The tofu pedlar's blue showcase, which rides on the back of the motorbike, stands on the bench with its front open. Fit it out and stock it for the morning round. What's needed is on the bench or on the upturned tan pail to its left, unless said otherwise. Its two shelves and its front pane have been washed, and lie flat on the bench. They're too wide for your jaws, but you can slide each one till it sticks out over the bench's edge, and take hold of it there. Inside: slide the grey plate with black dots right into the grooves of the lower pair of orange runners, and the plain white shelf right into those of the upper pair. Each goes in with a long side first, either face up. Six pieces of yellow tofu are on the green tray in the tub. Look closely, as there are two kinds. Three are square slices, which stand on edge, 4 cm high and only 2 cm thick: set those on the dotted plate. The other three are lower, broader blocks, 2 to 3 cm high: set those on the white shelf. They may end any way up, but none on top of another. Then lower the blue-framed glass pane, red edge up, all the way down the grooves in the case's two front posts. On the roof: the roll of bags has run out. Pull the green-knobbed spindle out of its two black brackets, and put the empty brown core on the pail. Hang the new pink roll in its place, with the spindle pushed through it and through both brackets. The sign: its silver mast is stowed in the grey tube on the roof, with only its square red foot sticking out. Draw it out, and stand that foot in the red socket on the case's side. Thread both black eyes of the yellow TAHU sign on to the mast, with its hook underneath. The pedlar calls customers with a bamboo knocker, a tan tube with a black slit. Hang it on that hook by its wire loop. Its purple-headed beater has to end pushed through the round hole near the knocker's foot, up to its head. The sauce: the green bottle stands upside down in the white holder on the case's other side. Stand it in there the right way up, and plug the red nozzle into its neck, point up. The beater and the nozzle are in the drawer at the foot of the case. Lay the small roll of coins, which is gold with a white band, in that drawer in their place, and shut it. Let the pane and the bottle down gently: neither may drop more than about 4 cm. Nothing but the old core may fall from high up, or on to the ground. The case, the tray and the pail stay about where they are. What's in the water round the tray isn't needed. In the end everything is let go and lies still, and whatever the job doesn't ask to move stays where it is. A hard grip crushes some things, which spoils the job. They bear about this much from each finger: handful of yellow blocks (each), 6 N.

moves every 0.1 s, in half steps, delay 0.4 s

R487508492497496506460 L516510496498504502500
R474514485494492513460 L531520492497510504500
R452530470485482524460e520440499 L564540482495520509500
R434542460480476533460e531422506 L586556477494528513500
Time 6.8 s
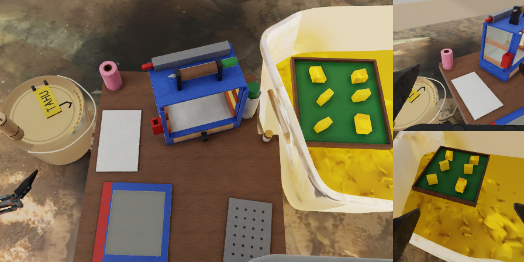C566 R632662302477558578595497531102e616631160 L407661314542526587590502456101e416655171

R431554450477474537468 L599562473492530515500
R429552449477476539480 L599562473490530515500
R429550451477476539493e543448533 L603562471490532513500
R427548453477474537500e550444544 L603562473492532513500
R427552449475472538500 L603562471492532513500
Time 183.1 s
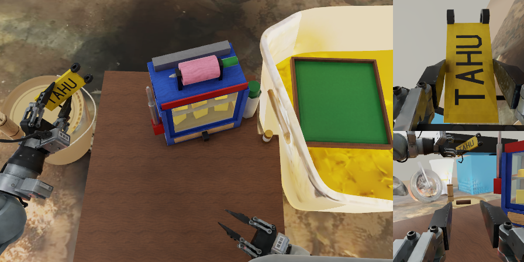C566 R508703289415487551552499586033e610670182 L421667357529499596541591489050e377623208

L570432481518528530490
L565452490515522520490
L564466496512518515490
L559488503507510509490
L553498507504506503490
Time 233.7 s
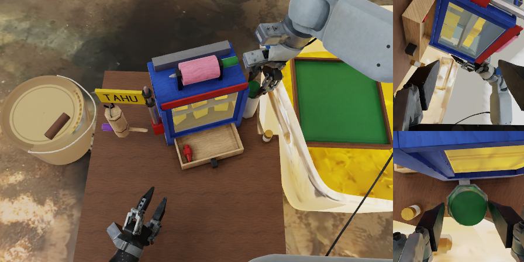C566 R534706375475596492473501596046e597602309 L472705307542501591463409518064e409650174

R498498502500500500463
hold
hold
hold
hold
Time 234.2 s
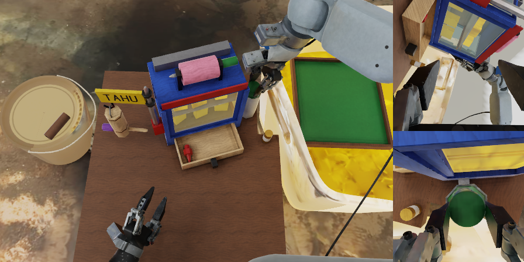C566 R534707375475596492473501596038e596602309 L472705307542501591463409518064e408650175

R500482500 L489508528500514500500
R500464500 L479516555500526500500
R500440502 L468514569504526503500
R498426502 L473512558502522504500
R498418502 L484508532500512502500
R499418504 L490502515
R499420504 Le486494516
R499420504 Le482492518
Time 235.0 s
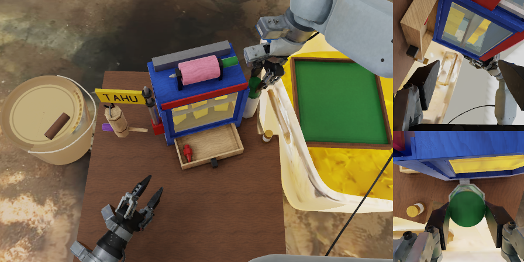C566 R534699375475596491473502596038e597599308 L469707315556501583465410525064e400653185

R503428490
R507436477
R516460435
R522478404502500502490
R518494387502506512490 Le484492516
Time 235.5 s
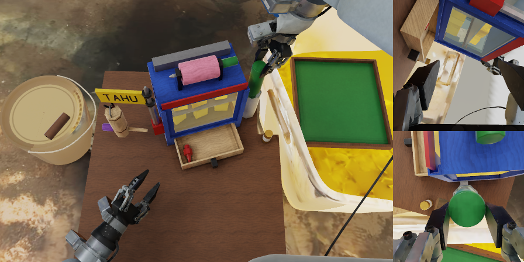C566 R534681375475596491473502596038e599589305 L468708318559502581467409526064e395652191

R508502388503510522490 Le482490518
R496510394506518531490e628552401
R487510399507524539490e626576385
R477516398506526544490
R473518403508526543490
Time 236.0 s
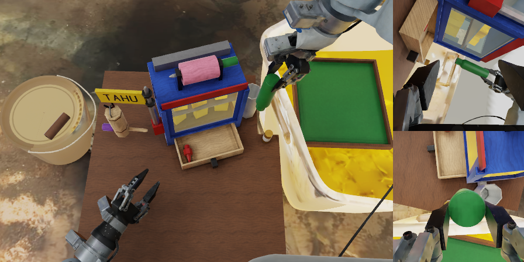C566 R539674357469595494478499597038e617584292 L468708318559501581467409526064e394652192

R460522408507526541490
R449524416505524542490 Le488494514
R430528422505524540490 Le488494514
R423534431505524540490
R405538434505522540490e504558487
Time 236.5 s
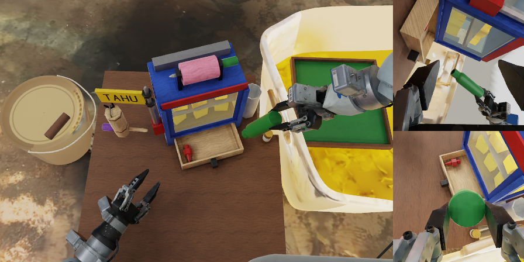C566 R535677336439578512504488599038e643600265 L468708318559501581467409526064e393651193

R400544440503524538490e492568519
R392542441501522538490
R390542442501522538490
R401548452500522534490
R410552461500520532490e440632550
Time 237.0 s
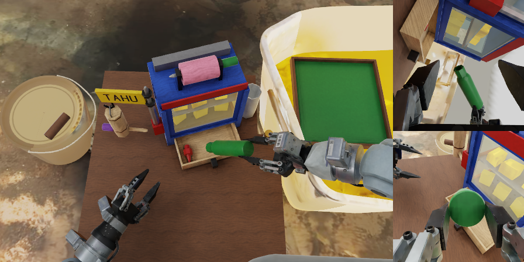C566 R517684323421551535532486594038e648615253 L468708318559501581467409526064e392651194

R434556488501516526490e443620527
R452556506501512520490 Le491496509
R476542517502510512490 Le491496511
R486528514501506508490
R495510509
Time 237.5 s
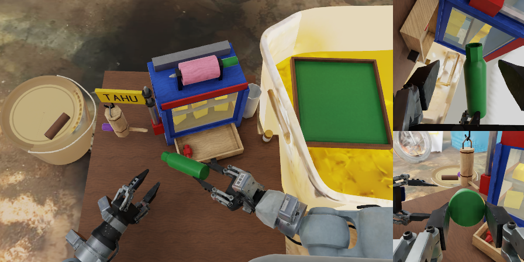C566 R492693314418524552552496585038e638638267 L468708318559501581467409526064e392650194

R499500506
R499494504
R498494502
R500494502
hold
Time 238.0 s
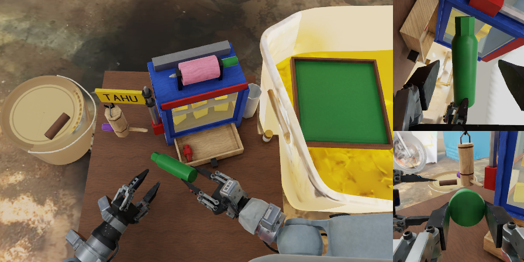C566 R487701316419517556557500582038e631651270 L468708318559501581467409526064e391650195

hold
hold
hold
hold
L507500511500500500490
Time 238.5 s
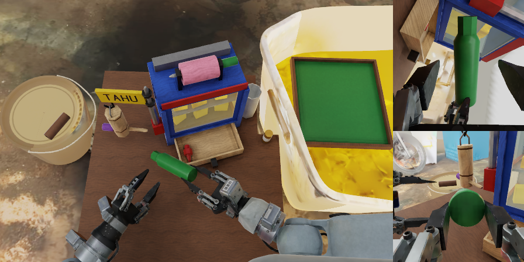C566 R487701316419517556557500582038e630651270 L468708318559501581467409526064e391650196

L515500522500500500490
L522498531502500500493
L527498535
L527498539
L527496539
L520498530
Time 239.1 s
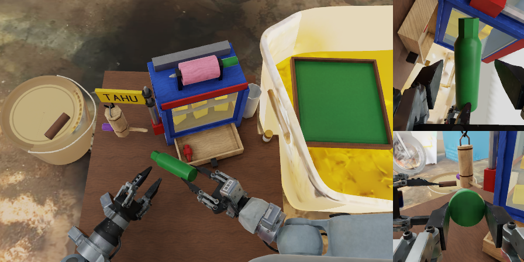C566 R487701316419517557557500582038e631651270 L470708321559502581467409526055e391652197

L515498520
L507502509500500500460
L504500503500500500460
L502502500500500500460
L500500500500500500462
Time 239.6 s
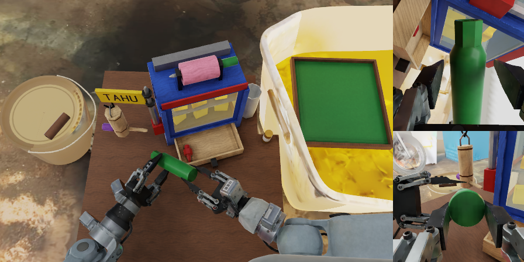C566 R487701316419517557557500582038e631651270 L475707329559501581467409525055e394659200

L500500500500500500462
L500500500500500500462
hold
hold
hold
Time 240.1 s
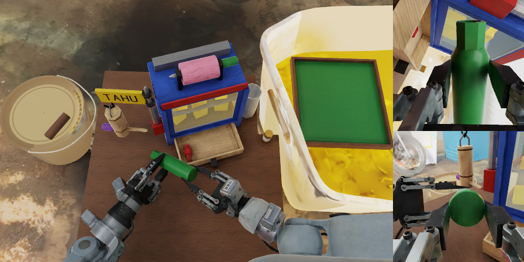C566 R487701316419516557557500582038e631651270 L476708330559501581467409525038e395660201

hold
R500502500500500498515
R500502500500500498515
R498500500500500500513
R500502500500500500505
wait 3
R513494490
R526486481
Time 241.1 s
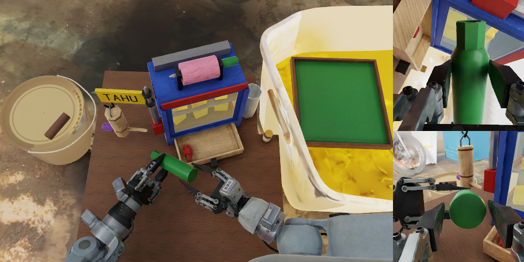C566 R487700316419517557557500582051e631650269 L476708330559501581468409525038e395660201

R543476472492500501500
R553468471486500502500
R547470492472500504482
R536476512458498505482e539446459
R532472528457498508487e533450461 L503500494501498508490
R534470532457500508500 L504500485504498516490
R532474532456498506500 L510500470506496531490
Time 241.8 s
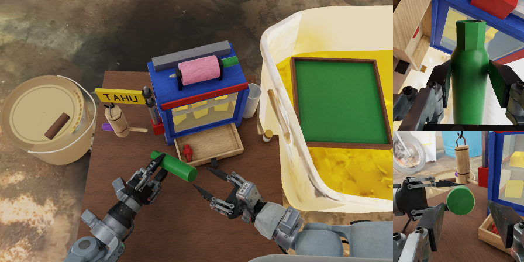C566 R496697312420522555558507581049e638643262 L476708330559501581468409525038e395660201

R533474534458498505500 L511502462510492543490
R529482537462500503500 L517496456510492545490
R525490537464502499500 L517496456510494545490
R515500536469504492500e494502517 L517494460512496545490
R505506538472506487500e487510528 L516496464514496545490e508486471
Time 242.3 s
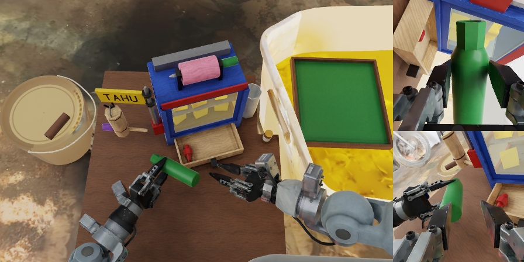C566 R504694316417539540555544571035e645631256 L477708326556508583483404521038e394657198

R492518533476508483500 L512498470518496544490e513494474
R484526534479508478500 L509500475518496544490
R472536534484510472500 L508502483519500542490
R466544535490512467500 L508498487523504541490
R453554528493512463500 L503502494525504541490
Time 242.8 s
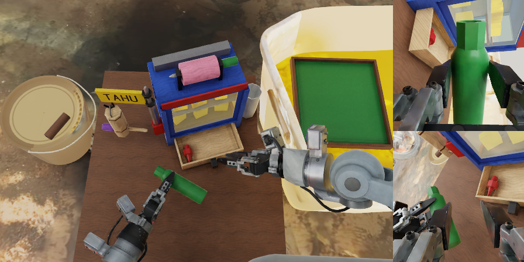C566 R509695324422555529561560551035e644629260 L480708317545519587525403508038e394651191

R449562531495512458500 L500504498525504541490e520512483
R445564527496510456500 L498504500525506541490e525514477
R449564531496510456500e361540596 L494504501525506541490
R457556526497510464500e374538571 L494506501526506543490
R460546521496510472500 L496504501525504541490e527514478
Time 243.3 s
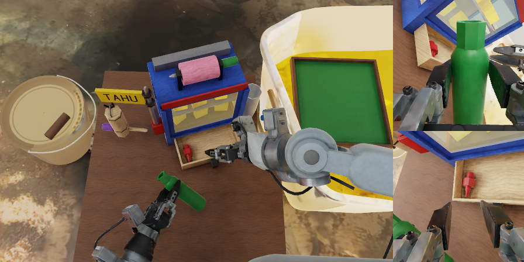C566 R501708332445579528582545536035e629634282 L482708313540516590560421488038e396652189

R478532517497506480500 L496500502527504541490e535516471
R485522512498504486500 L494504501525504541490
R499510508499502494500 L492504501525506541490
R496504502 L494502501527506541490
L494502503528506543490e535514475
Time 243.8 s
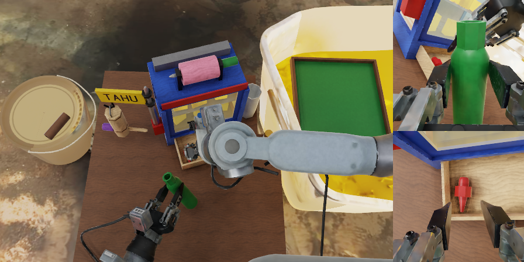C566 R490721337475592529595517528035e600641302 L483708313541509591583455467038e401655185

L496500502527504541490e541516473
L492500503527504541490
Re497486506 L494502501527506541490
Re497484506 L494500501527506541490
L496498502527504539490
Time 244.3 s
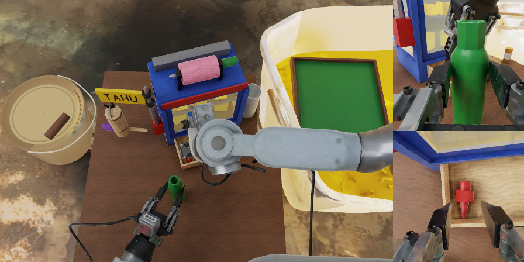C566 R489723339479594528596513526035e595641305 L484708313545504589589498455038e407657181

L497498504522504531490
L497498504517504526490
L496496502512502519490
L496496502509500511490
hold
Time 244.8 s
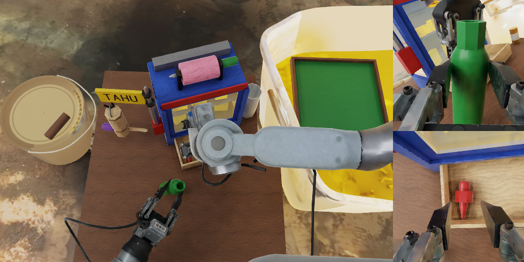C566 R489723339479593529595513527035e595639305 L483709312550500587579541455038e412659178

Le489498507
Le487498508
hold
hold
hold
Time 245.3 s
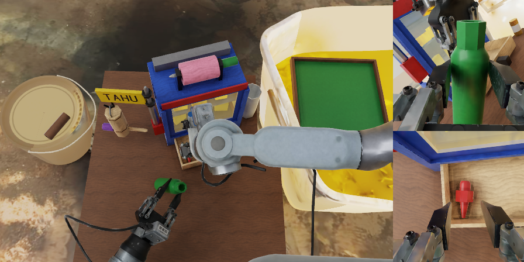C566 R489723339479593529595513527035e594639305 L483709312551499586573554457038e413660178

R500510500500506500500 L500500500505500505490
R498522502500512500500 L500500500508500513490
R498532502500514498500 L498500502515500524490
R500534502500514498500 L496498502521498536490e502500498
R500530502500508498500 L496500502523498539490e500498498
R501524504 L500496500523500539490
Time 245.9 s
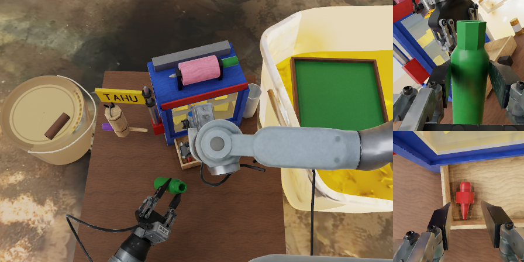C566 R489724339479593529596514524035e594640305 L483709312551499586571557458038e412660178

R501520506 L498498498523500537490
R501518506 L496496501525498537490
R502518504 L496500501523498539490
R505516505 L496502501523498539490
R504510503500500500465 L496498501525498539490
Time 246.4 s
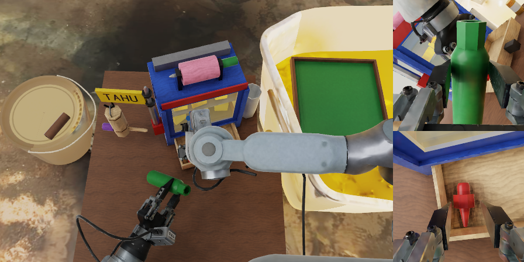C566 R488731340482594531598513517035e590644305 L483709313552499585547584472038e414660178

R502504502500500500465 L498498500523498537490
R502502500500500500475 L496498501523500537490
R502502500500500500475 L498496500523500537490
R502502500500500500475 L498496500520500532490
L498496498517500524490
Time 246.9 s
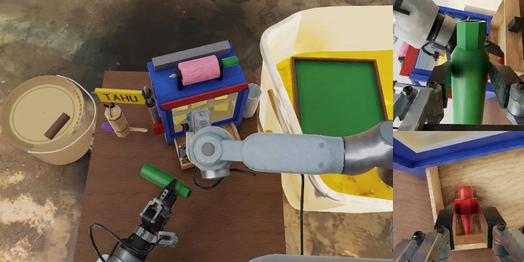C566 R488734341482594531598513517025e590645305 L483710313552499585513599493038e415661177

L500498498510500517490
L500500498505500511490
L500498498503500506490
hold
hold
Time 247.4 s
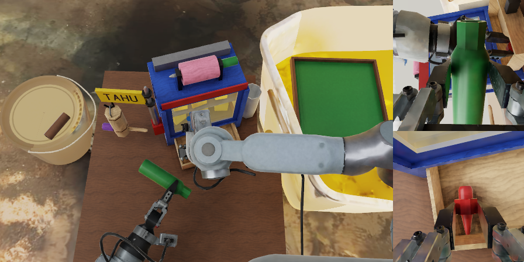C566 R488734341482593531598513517025e590645305 L482709313552499585486598510038e415661177

hold
R505484495
R507468491
R504444485502498500490
R499428480504496501490
R501422458506482503490
